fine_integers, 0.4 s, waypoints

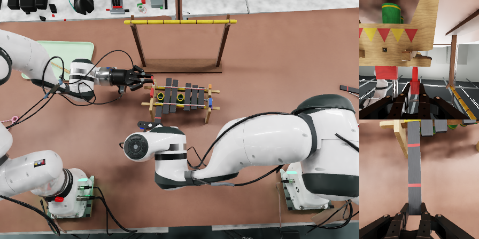R 130 136 138, 23 -2 -97, -13 -99 -1, 27. L 446 151 179, -9 -100 -1, 100 -9 0, 19. Camera -90 16 1039, 36 1 -93, -3 -100 -2
13045,13616,13842,31132,-1999,3676,2673,44560,15095,17942,12799,11715,-12722,1946

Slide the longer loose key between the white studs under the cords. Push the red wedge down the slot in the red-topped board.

13036,13617,13850,31147,-2006,3662,2,44562,15053,15751,12818,11857,-12710,2
